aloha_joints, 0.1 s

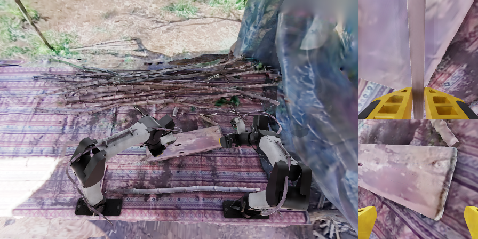R joints -7 86 49 -32 -39 -23, 316 -263 89, 36 59 -72, 48 -78 -40, 93. L joints -45 107 84 -67 0 10, 244 84 78, 0 0 -100, -82 -58 0, 11. Camera -95 -19 957, 51 0 -86, 2 -100 1
[-0.790, 1.871, 1.458, -1.163, 0.008, 0.170, 0.11, -0.129, 1.496, 0.850, -0.561, -0.678, -0.407, 0.99]

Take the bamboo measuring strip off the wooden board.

[-0.703, 1.760, 1.284, -1.116, 0.007, -0.151, 0.05, -0.118, 1.533, 0.777, -0.454, -0.680, -0.392, 1.00]
